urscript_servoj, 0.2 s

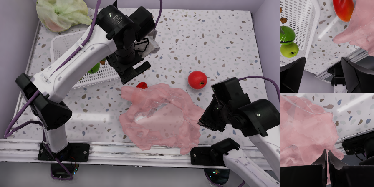R joints 25 47 48 -73 0 56, 113 -216 139, 26 12 -96, -49 -84 -24, 1. L joints -43 113 120 -92 -4 11, 264 74 209, 12 -1 -99, -80 -59 -9, 77. Camera -26 -13 798, 34 2 -94, 3 -100 -1
servoj([0.4381, 0.8200, 0.8340, -1.2817, -0.0051, 0.9769]) # right
rq_move(251) # right
servoj([-0.7579, 1.9783, 2.1029, -1.5987, -0.0667, 0.1868]) # left
rq_move(30) # left

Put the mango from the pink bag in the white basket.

rq_move(254) # right
servoj([-0.8584, 2.1102, 2.2403, -1.6272, -0.1617, -0.0808]) # left
rq_move(29) # left
